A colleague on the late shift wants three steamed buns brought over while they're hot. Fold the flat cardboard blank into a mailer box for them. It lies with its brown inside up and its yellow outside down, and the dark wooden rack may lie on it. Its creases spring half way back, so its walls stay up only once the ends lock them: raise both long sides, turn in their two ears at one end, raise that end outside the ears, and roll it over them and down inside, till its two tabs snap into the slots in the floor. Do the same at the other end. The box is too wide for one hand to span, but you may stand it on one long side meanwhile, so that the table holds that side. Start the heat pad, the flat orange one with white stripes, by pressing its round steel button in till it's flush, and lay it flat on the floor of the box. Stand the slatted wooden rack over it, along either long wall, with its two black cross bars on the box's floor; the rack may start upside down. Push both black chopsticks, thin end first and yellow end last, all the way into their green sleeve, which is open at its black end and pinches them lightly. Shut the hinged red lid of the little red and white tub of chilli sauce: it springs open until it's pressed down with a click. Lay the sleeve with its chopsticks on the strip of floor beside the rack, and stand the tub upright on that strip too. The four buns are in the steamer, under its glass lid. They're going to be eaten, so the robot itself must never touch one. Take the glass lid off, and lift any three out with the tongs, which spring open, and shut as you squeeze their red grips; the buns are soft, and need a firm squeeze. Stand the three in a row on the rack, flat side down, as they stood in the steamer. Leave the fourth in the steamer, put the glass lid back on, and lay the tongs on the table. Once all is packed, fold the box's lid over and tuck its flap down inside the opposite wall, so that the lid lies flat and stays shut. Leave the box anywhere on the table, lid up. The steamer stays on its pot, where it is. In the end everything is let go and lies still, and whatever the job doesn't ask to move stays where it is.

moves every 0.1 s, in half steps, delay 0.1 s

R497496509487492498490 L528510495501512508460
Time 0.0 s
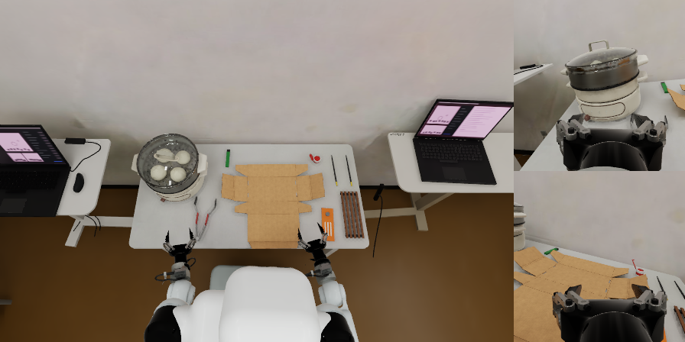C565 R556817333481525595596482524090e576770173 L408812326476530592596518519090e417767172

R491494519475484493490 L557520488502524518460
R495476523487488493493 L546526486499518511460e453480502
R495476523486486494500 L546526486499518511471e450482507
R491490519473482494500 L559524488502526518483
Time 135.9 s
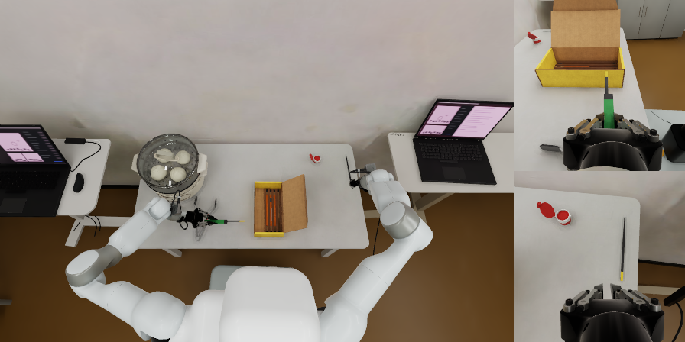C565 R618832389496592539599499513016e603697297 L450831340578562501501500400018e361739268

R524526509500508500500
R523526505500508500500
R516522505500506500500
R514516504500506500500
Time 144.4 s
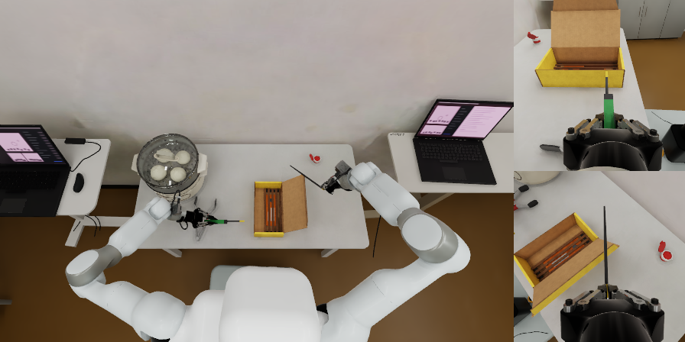C565 R567792368470592526563499577005e600663279 L450831340578562501501500400018e361739268

R455492485499486498495e499498498
R441494479501482502495
R428496472500478500495
R455496483500486500495
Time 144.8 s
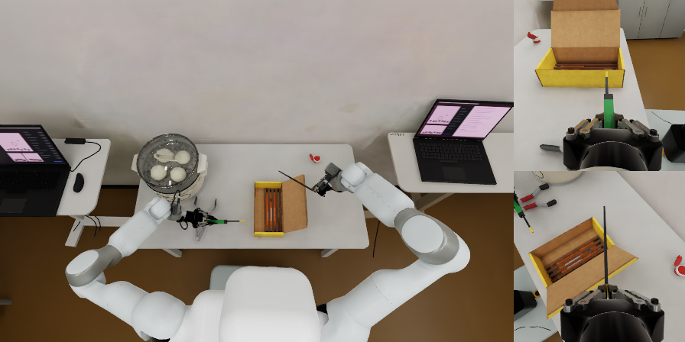C565 R556791364468592523554498584005e599662279 L450831340578562501501500400018e361739268

R455500485500486500495
R445506478500482500495
R430508470499478498495
R456506480499486498495
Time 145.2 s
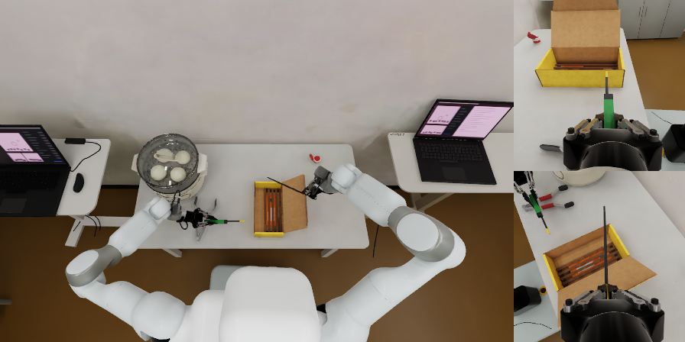C565 R546791360465592519544498590005e596661280 L450831340578562501501500400018e361739268

R459514482500486500495e498510513
R449524476500482500495e496516520
R435530466498480501496
R460518479499486498496
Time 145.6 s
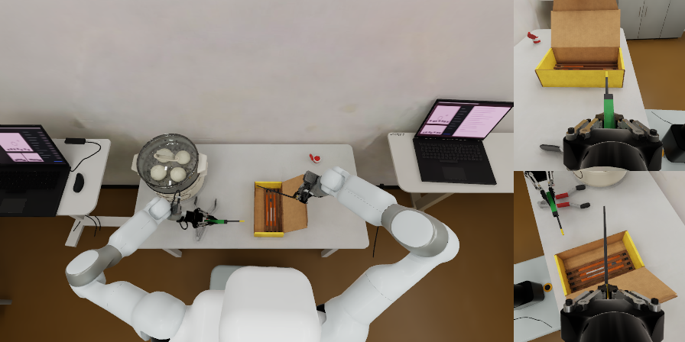C565 R536794356463592515533498594005e594662284 L450831340578562501501500400018e361739268

R466526477499486498496
R459540475500482500496
R451552465497478499496
R470534478497486499496
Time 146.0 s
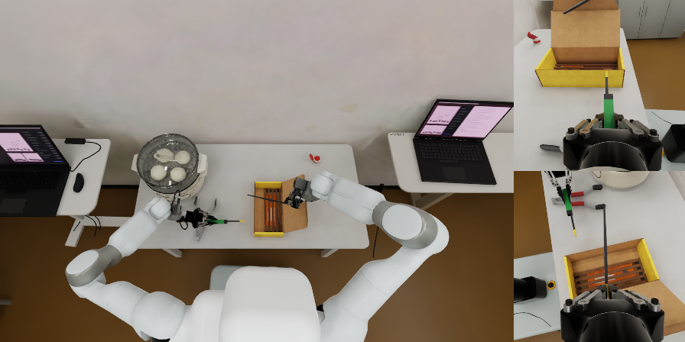C565 R527800351462592511522498598005e591664288 L450831340578562501501500400018e361739268

R474538479500486500496e493524525
R472550477500482500496e491534532
R464562467497480499496
R477542480497488499496
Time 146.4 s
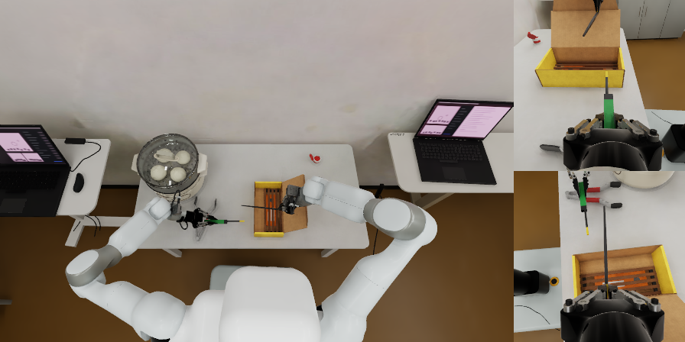C565 R521808347461592506510497599005e589669294 L450831340578562501501500400018e361739268

R479542479498492501496
R474552479500490500496
R471560469497488499496
R478542478497492499496
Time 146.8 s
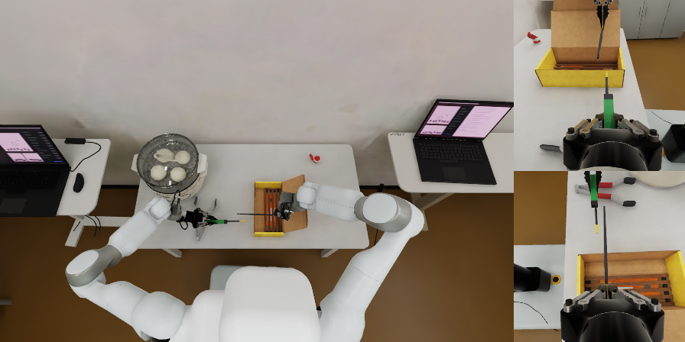C565 R516818343461592503503498600005e585674300 L450831340578562501501500400018e361739268

R483536486e497528518
R484534488e500530515
R484532484
R489526487
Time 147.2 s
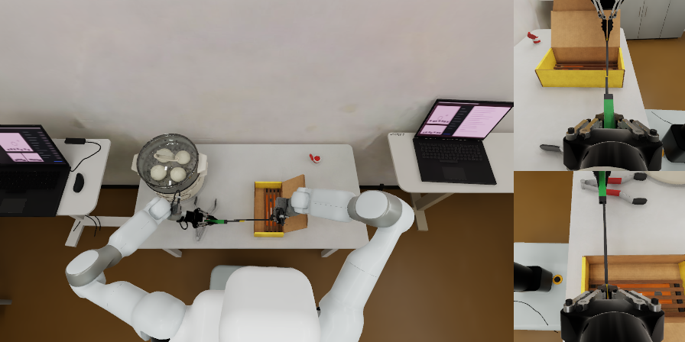C565 R513825340461592502501498600005e583680304 L450831340578562501501500400018e361739268

R490520488
R491518490
R491516492
R494514494
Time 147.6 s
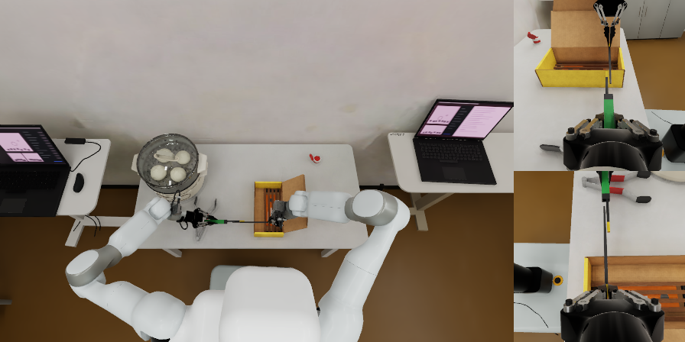C565 R511829338461592502501498600005e582682306 L450831340578562501501500400018e361739268

R494514494
R492514494
R494510495
R497504499
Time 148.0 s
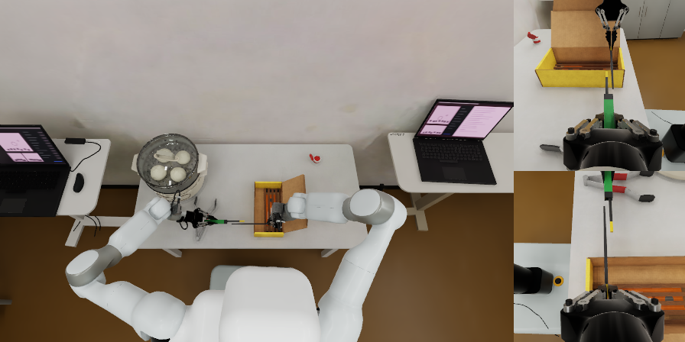C565 R510831337461592502501499600005e582684307 L450831340578562501501500400018e361739268

hold
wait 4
R490498507
R480498515
R478498511
